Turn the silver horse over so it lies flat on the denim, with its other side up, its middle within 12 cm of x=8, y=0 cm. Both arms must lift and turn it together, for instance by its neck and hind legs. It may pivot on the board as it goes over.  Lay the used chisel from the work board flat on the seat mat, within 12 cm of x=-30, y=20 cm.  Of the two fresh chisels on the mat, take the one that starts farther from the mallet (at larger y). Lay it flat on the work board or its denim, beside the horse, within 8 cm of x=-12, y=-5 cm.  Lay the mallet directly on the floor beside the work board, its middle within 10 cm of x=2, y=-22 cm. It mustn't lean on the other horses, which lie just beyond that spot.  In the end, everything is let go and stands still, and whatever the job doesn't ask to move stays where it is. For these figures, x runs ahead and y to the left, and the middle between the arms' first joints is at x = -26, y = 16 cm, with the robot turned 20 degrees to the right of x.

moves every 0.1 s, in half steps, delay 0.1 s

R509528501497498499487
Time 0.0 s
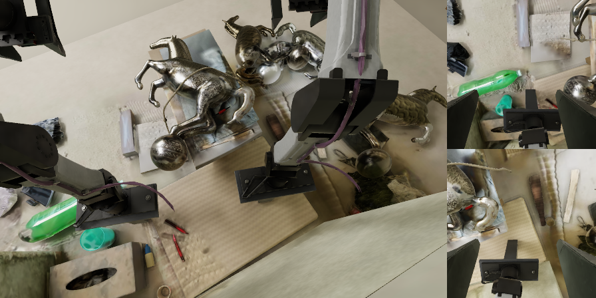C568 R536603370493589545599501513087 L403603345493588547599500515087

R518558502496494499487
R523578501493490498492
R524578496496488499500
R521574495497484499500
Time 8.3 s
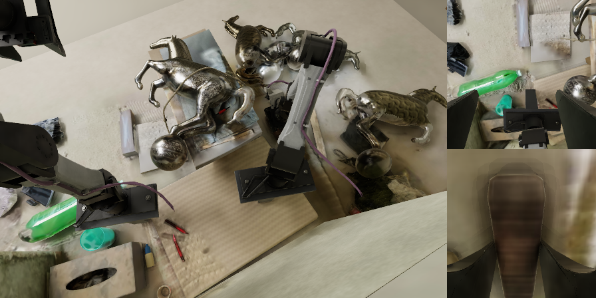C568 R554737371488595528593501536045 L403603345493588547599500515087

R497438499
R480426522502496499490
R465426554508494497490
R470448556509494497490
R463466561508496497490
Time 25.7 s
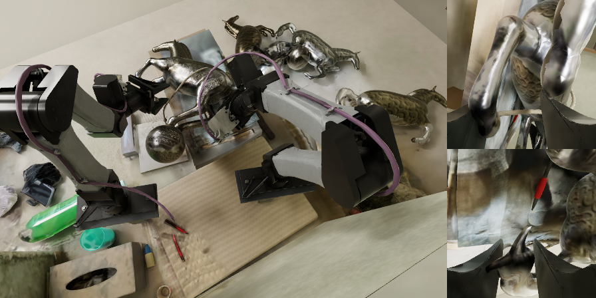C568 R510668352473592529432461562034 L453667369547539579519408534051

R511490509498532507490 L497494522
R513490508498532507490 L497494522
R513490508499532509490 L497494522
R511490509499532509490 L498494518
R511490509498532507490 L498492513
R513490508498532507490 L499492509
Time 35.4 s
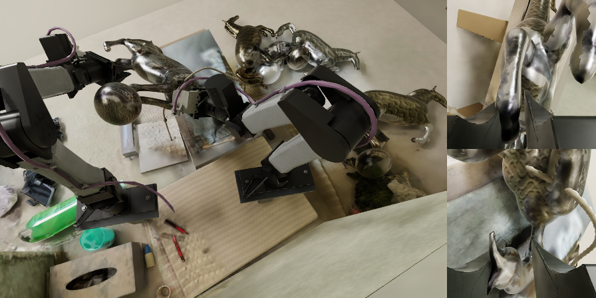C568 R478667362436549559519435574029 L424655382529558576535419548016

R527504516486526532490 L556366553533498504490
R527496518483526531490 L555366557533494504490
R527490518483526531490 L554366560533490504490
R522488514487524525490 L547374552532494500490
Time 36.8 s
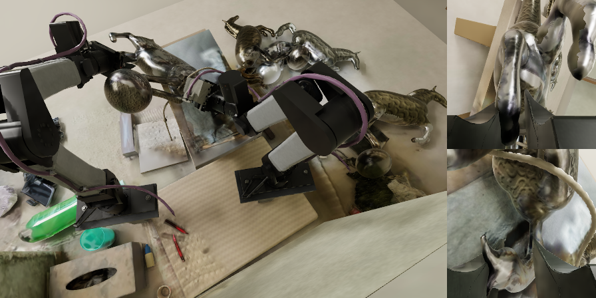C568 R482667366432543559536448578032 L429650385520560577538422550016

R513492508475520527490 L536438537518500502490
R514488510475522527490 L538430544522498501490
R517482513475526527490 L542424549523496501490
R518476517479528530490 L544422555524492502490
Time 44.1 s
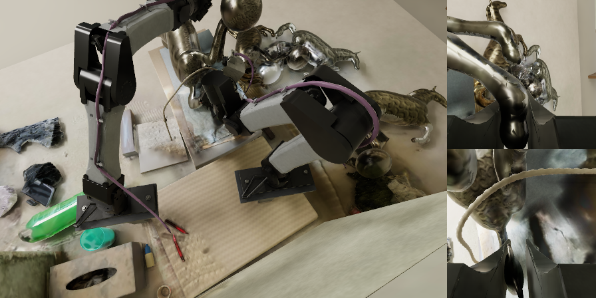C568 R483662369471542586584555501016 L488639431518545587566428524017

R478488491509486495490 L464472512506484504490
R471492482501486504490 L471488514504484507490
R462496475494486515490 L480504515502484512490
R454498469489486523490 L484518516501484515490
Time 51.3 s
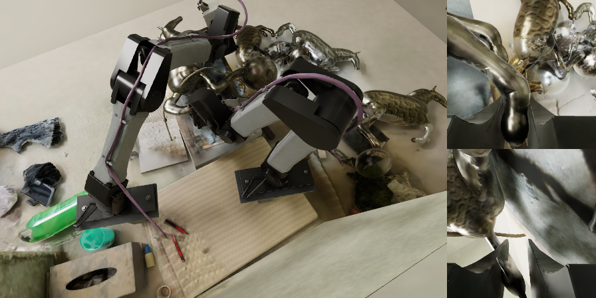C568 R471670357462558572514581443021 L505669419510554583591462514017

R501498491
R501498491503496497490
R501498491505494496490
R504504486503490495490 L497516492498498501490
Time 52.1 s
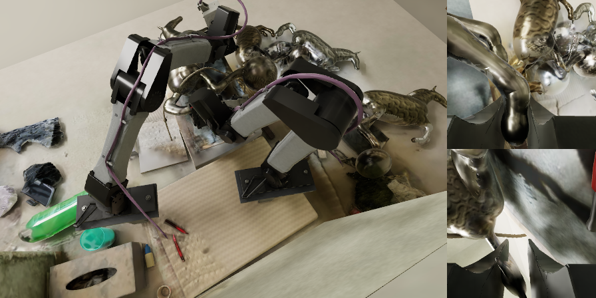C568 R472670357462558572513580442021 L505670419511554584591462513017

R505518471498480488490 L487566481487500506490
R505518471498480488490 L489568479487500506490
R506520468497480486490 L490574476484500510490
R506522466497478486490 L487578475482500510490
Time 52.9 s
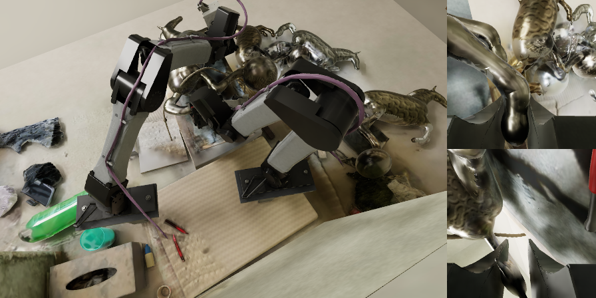C568 R472670357461559571512579440021 L505670419511553584591461513017

R506526462499476484490 L485600467479502511490
R504526463499476484490 L485600467479502511490
R506526462498476482490 L485600467479502511490
R507528460498476482490 L485600467479502511490
R504524463499476484490 L485600467479502511490
R504524463499476484490 L485600467479502511490
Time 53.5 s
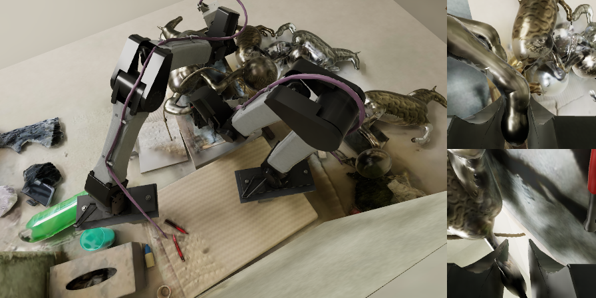C568 R472670357461560570512579440021 L505670419511553584591461513017

R504524463499476484490 L485596467479502513490
R504524463499476484490 L483596468479500513490
R504524463499476484490 L483594468479500513490
R505524465499476484490 L483594468479502511490
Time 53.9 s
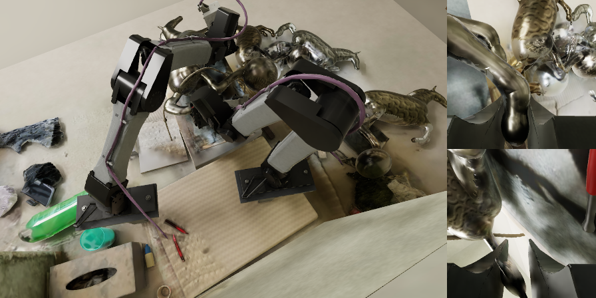C568 R472670357462560570513579440022 L506670419511553584591461513017

R505524465501478483490 L483594468479502511490
R503510478501488491524 L487574475482502510532
R501496491504496499524 L491554480488500508532
R499498490502496499520 L494530487494500506525
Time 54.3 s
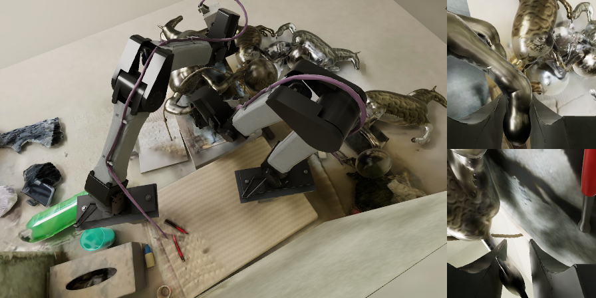C568 R472670357462560570513578439044 L506673419512554583591461513046

R499506490501494497500 L497498497501500504500
R501502477497488486500 L487472485
R504496463492482477500 L477446476501498504500
R497478459494478475500 L468420467
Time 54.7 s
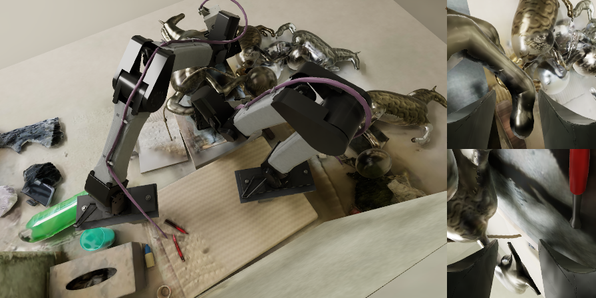C568 R476672354467567566516574434045 L506672418512554583591460513047

R481468475500478487500 L472424474
R477470470497476486500 L470408480506496500500
R487476460490474478500 L464398480506494500500
R483464457489472480500 L454388477506492500500
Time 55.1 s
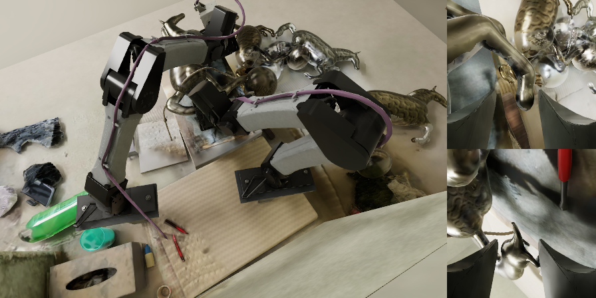C568 R478668351472574561525567430045 L502665413511556582591462514047

R477466468494474489500 L463398489508492499500
R484472472492478488500 L453398491508488499500
R494474470486482484500 L439406489504486501500
R501468472484484484500 L430398488504484501500
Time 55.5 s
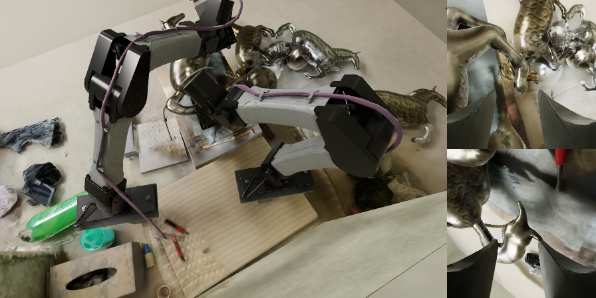C568 R480663348478581554532558425045 L499654410510556583591461515047

R492472482491484492500 L441408494508486499500
R498478488489490493500 L436410486508486499500
R516488490485498488500 L426422474505486503500
R524490496485504486500 L415422465503484503500
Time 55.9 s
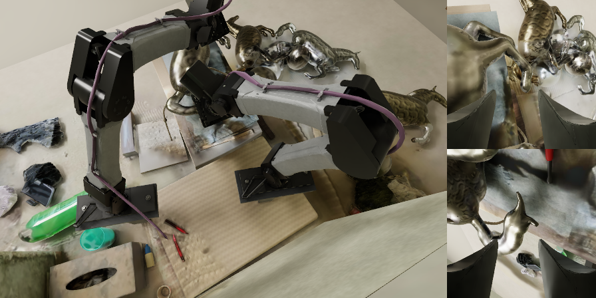C568 R482659347483586548534551421045 L493645408507554584590460518047

R509494497490500491500 L430430479507486502500
R512502498488500489500 L428436474506486500500
R522508497484502484500 L420450462504486501500
R529510499482506483500 L406454453503484501500
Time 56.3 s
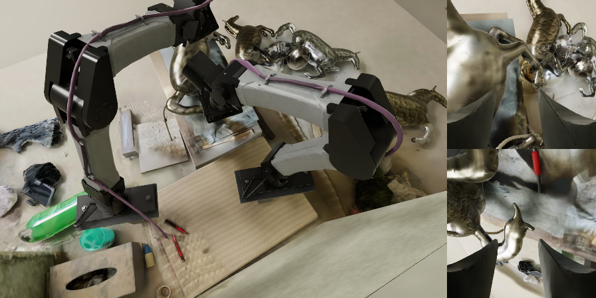C568 R489658348494590543529542414045 L483638403502554584589461523047

R514508497486500490500 L425454466505486503500
R515510499486500490500 L425452466507486502500
R522510497483504487500 L420460457503486503500
R528512497480506484500 L408460451503484503500
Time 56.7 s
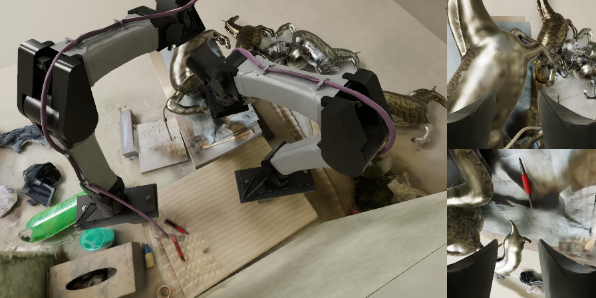C568 R494658349503593536525534409045 L474635397498554584588461527047

R514510497485502488500 L425458464505488503500
R499508498492498494500 L426460462505488503500
R490506495496494499500 L421468455503488503500
R490506495496494499500 L410468446501486504500
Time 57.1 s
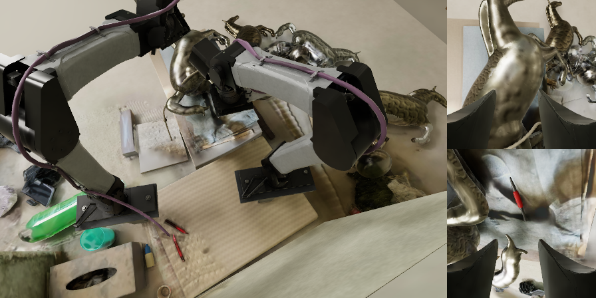C568 R497658349509594532523529407045 L465631393495553585586460531047

R492508494496494499500 L430468460503488503500
R492508494496494499500 L432466460503490501500
R491508492496494499500 L425474453499490504500
R489508493496492499500 L414474445499488504500
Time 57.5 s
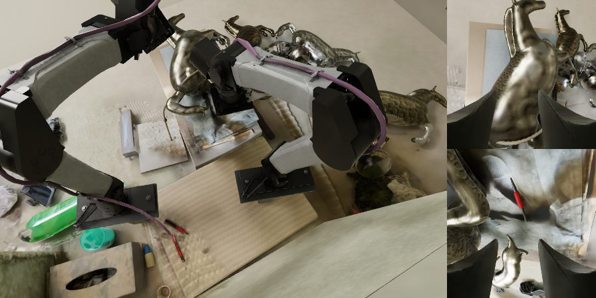C568 R497658349509594532522529407045 L455628387490553584584459536047

R489508493496492499500 L437472458501492504500
R489508493496492499500 L439474457501494504500
R489508493496492499500 L431480451499494504500
R489508493496492499500 L422482444497494505500
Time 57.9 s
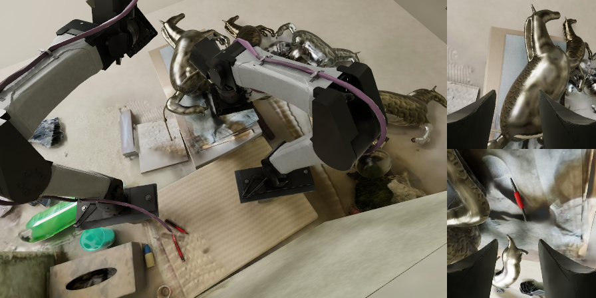C568 R497658349509594532522529407045 L443624380484553584581459542047

R491506492496492499500 L440478455
R493504492496494499500 L451480460499498504500
R494502496497494499500 L456490462
R495502497 L456492464497498505500
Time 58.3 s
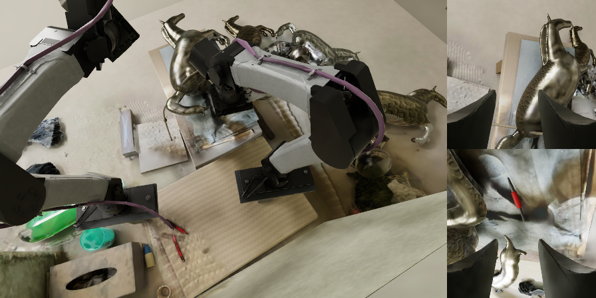C568 R497659349509595530522528407045 L435621375481552583579458544047

R495502497 L463490466
R497500497 L469492470
R497500497 L471494472497500505500
R495500497 L475496475496500506500
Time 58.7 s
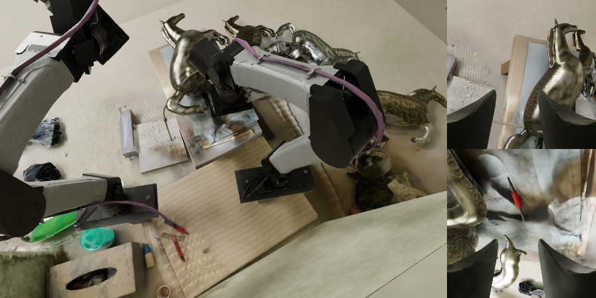C568 R497659349509595530523528407045 L430620373480551583578457545047

R495500497 L477496474496500506500
R497502497 L477496476
R497502497 L477492476
R496502495 L480494477
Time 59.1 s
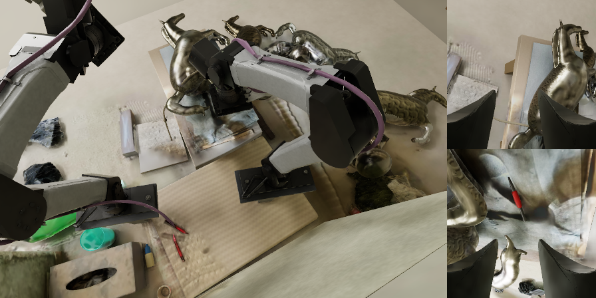C568 R497659349509595530522528407045 L428619371479552583578458546047

R496502495 L485498480
R497502497 L490500482
R497502497 L490502482
R496502495 L490500482
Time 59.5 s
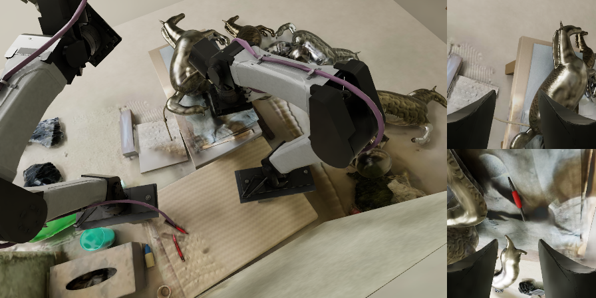C568 R497659349509595530522528407045 L427619371479552583578458546047

R496502495 L490500482
R497502497 L488500483
R497502497 L489500485
R496502495 L490500484
R496502495 L490498484
R497502497 L490498484
R497502497 L490498484
R496502495 L490498484
R496502495 L490498484
R497502497 L490498489
R497502497 L493500492
R496502495 L496504495
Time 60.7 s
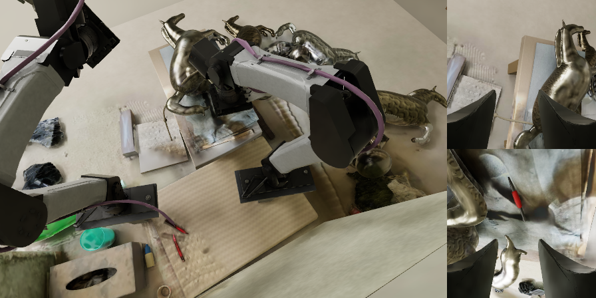C568 R497659349509595530522528407045 L426618369478552583579459546047

R496502495 L499504496
R496502495 L499504498
R496502495
R497502497
R497502497
R497502497
R497502497
R497500497
R497500497
R497500497
R497500497
R497500497
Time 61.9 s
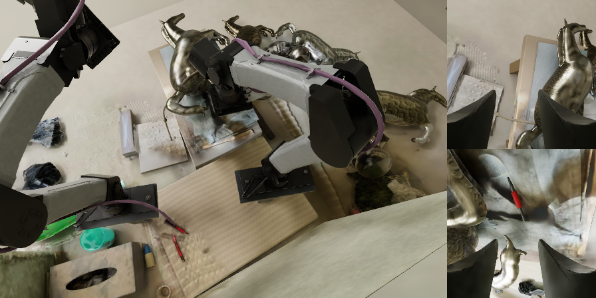C568 R497659349509595530523527407045 L426619369478552582579460546047

R497500497
R497500497
R497500497
R497524505500490494476
R498546511501488489476
R503546508501490489487
R515552501499490484500
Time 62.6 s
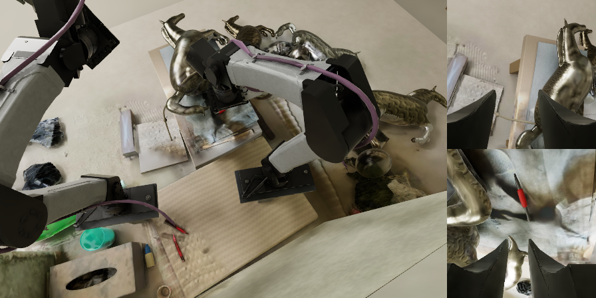C568 R494663351508595531527528408021 L426619369478552582579460546047

R518550502501490483500
R518554504501490483500
R521548499499492484500
R523540499499494485500
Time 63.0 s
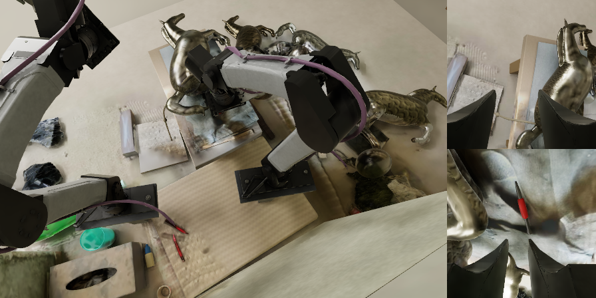C568 R494668353510594532532527409021 L426619369478552582579460546047

R523534499500496487500
R523532499501498489500
R525530498499500492500
R525532498499502492500
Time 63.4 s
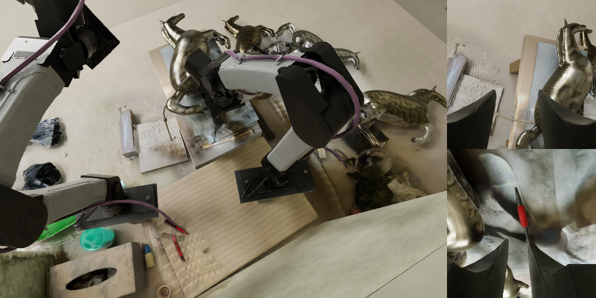C568 R494671354511594533534527410021 L426619369478552582579460546047

R525532498497502492500
R524530496497502492500
R523526492496500493500
R521520493496500493500
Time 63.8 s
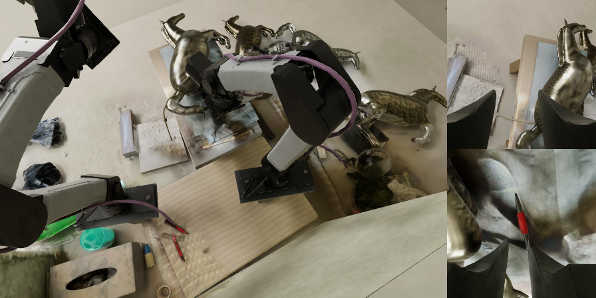C568 R494673354512593533535528410021 L426619369478552582579460546047

R521518493496502495500
R521518493496502495500
R519516494498502494500
R519516494498502494500
R519516494496502495500
R519516494498502494500
R519516494498502494500
R527516491496506495500
R532518487496508493500
R535518486496510493500
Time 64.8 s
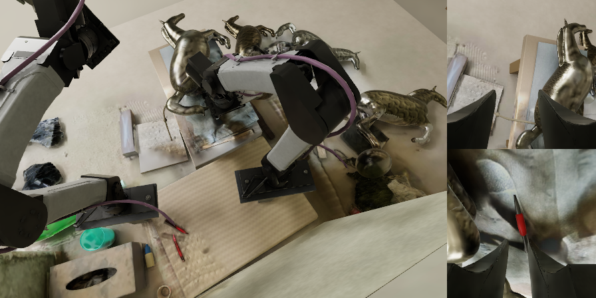C568 R495674354513594533536527410021 L426619369478552582579460546047

R536518488497510492500
R534520493498510494500
R530522496498508494500
R528520497498508494500
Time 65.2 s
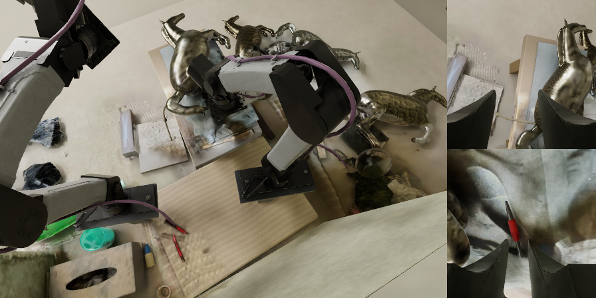C568 R496675353514594531535525410021 L426619369478552582579460546047

R528518497500508494500
R528518497500508494500
R528518497500508494500
R528518497500508494500
R528518497500508494500
R528518497500508494500
R528518495500508494500
R530520496500508494478
R533522497500508494478
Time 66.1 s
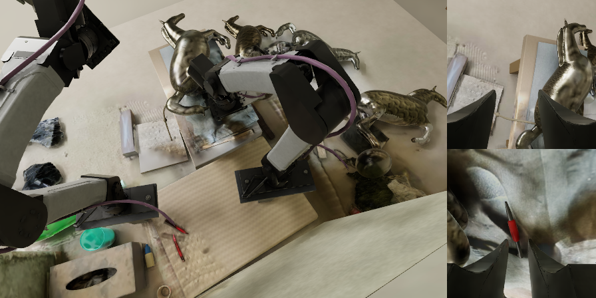C568 R496675353513594532535525410008 L426619369478552582579460546047

R531520498500508494492
R532520494497506492493
R520474478493502492493
R509430463490498489493
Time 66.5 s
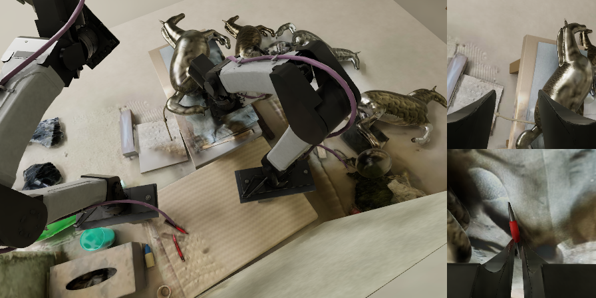C568 R498675353515594530535523409007 L426619369478552582579460546047

R490398453491486492493
R460384463497478503493
R467418446497468503493
R475454432497460503493
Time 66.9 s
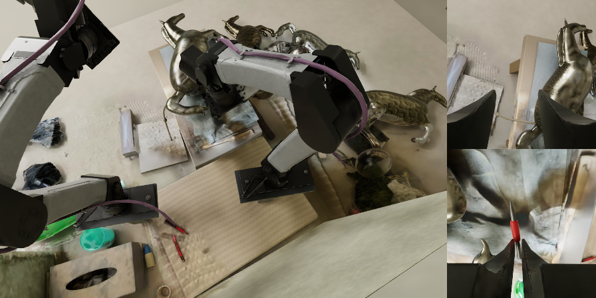C568 R496661344519595524545514412007 L426619369478552582579460546047

R488480447498470501493
R494492443497470499493
R498502431496466495493
R503506434497470497493
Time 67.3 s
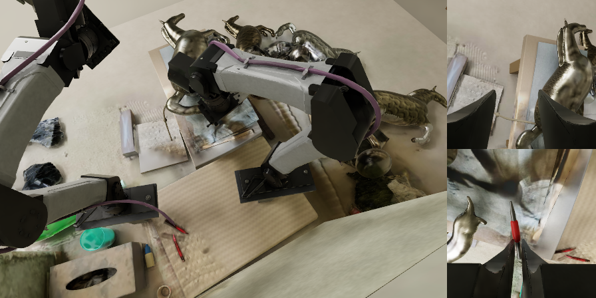C568 R491656333513596527564513424007 L426619369478552582579460546047

R508508430494468496493
R508512423494464494494
R508512436494470494493
R509512434496468493493
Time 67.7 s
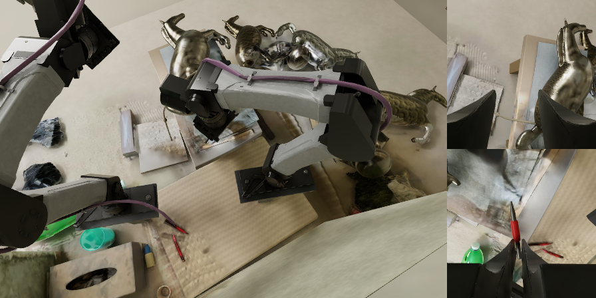C568 R490656322508596526578510438007 L426619369478552582579460546047

R511512425496464493494
R511510437496470493494
R511514437496472493494
R508518430496468493494
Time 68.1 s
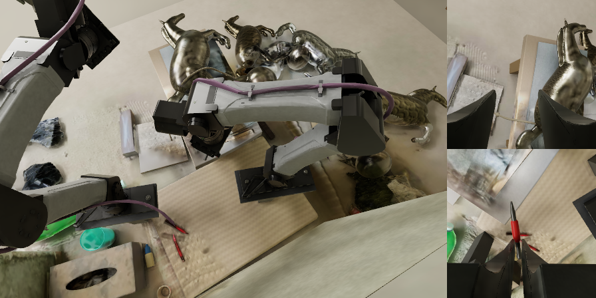C568 R488656311505596526589507454007 L426619369478552582579460546047

R510518442496474493494
R510526442496474493494
R508534436497470492494
R510532448499476492494
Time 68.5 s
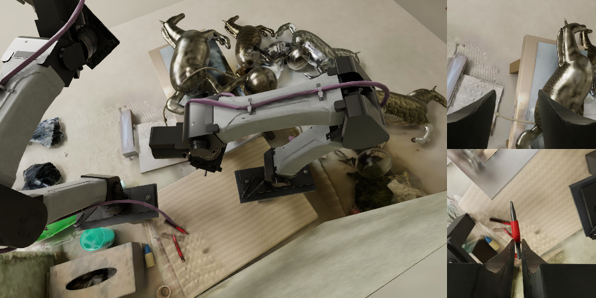C568 R488658299502597525597505475007 L426619369478552582579460546047

R506538447499474492494
R502544442500470494494
R506542454500474494494
R508544455501472491494
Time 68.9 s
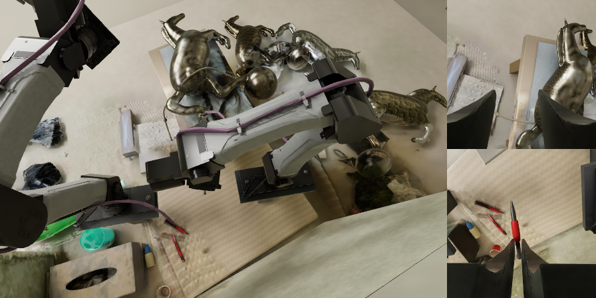C568 R486663289498597524600504492007 L426619369478552582579460546047

R506548449502466493494
R509544457502470493494
R511546458503468491494
R507550451503464491494
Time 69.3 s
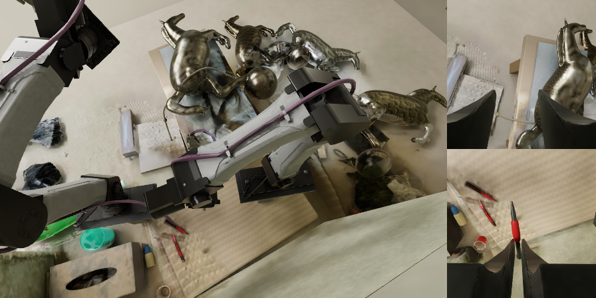C568 R484668281495597523600503507007 L426619369478552582579460546047

R508544461503468491494
R507548466504466492494
R502554461503460495494
R508576468502462493494
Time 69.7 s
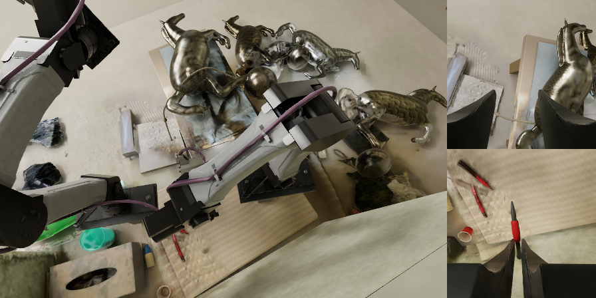C568 R481675270491597521596503529007 L426619369478552582579460546047

R518588484503468491494
R523592494505476490494
R526568502505482490494
R528570508505484490494
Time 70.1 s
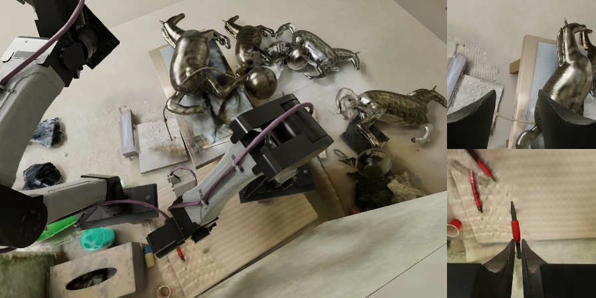C568 R481688266489598519591502542007 L426619369478552582579460546047

R522578509504484492494
R528594514503484491494
R534576518505486490494
R533572516505486490494
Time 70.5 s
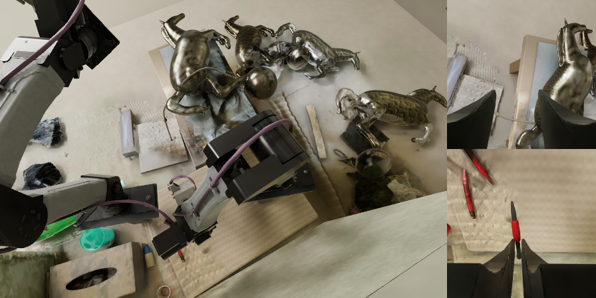C568 R480699265488598518588503547007 L426619369478552582579460546047

R526578514504486492494
R529590516503484491494
R536572520505486490494
R534566518505486490494
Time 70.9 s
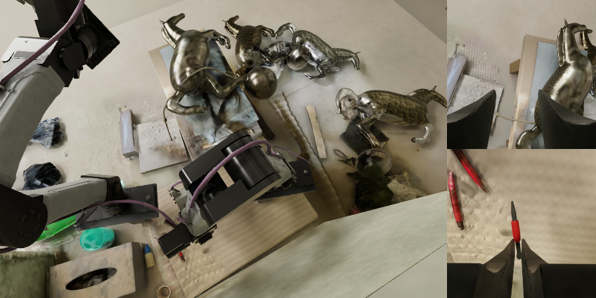C568 R480712264487598516585503553007 L426619369478552582579460546047

R526560514504488492494
R527560516504488492494
R523550513502490493494
R520540510503490495494
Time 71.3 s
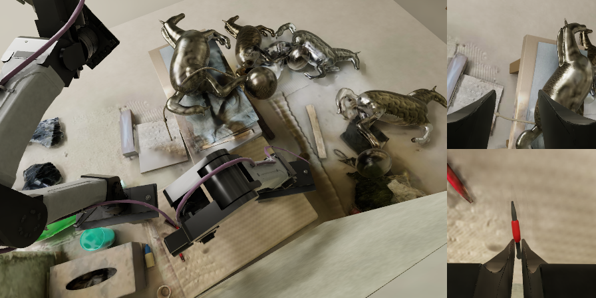C568 R482722265487598516581501559007 L426619369478552582579460546047

R518534511503492495494
R514528510501494496494
R511518507
R508516506
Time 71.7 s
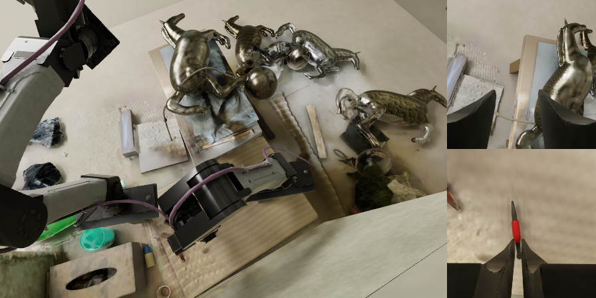C568 R483727266488598516579500561007 L426619369478552582579460546047

R506518506
R508522506
R509522508
R509516508
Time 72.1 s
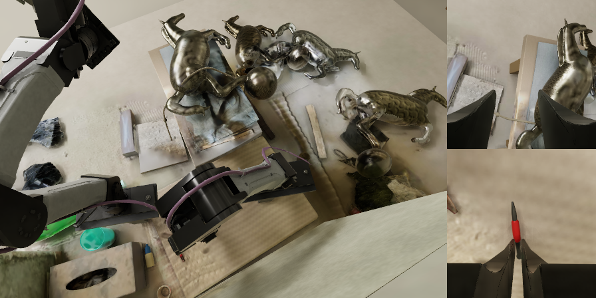C568 R483729265488598515579500562007 L426619369478552582579460546047

R509510508
R509508508
R509508508
R509508508
R510508509
R509508508
R509508508
R509508508501502497525
R511508509501502497525
